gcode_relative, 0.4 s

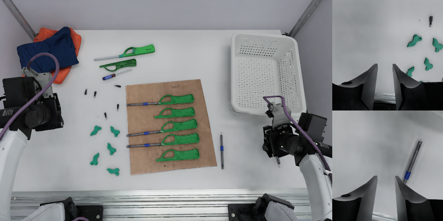R 221 -359 69, 47 13 -87, 29 -96 1, 31. L 277 347 151, 48 6 -88, 12 -99 0, 21. Camera 10 10 870, 39 -2 -92, -1 -100 1

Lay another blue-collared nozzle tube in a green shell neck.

T1 G91 G1 X2.2 Y-29.8 Z-15.6 A0.2 B-0.1 C-7.4 S30.9
T2 G91 G1 X0.0 Y0.0 Z0.0 A0.0 B0.0 C0.0 S19.7
